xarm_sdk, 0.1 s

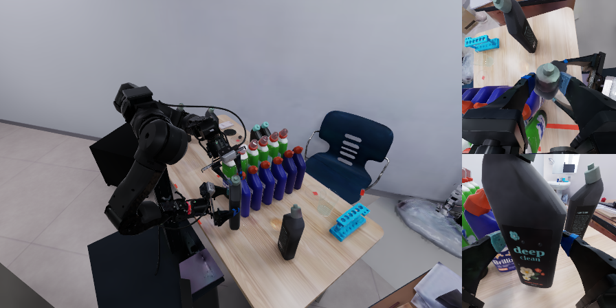R 194 -194 161, 93 -36 -2, -36 -93 0, 75. L 196 -191 257, 12 -68 -72, -97 9 -24, 32. Camera -120 -639 784, 44 66 -60, 83 -55 0
right.set_servo_cartesian([193.7, -194.4, 161.2, -167.4, -89.0, -33.5])
right.set_gripper_position(683)
left.set_servo_cartesian([196.0, -191.5, 257.0, -161.7, -40.4, -107.2])
left.set_gripper_position(287)

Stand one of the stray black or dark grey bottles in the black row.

right.set_servo_cartesian([193.7, -194.4, 161.2, -165.1, -89.1, -35.7])
right.set_gripper_position(370)
left.set_servo_cartesian([196.0, -191.4, 257.0, -161.7, -40.3, -107.1])
left.set_gripper_position(0)
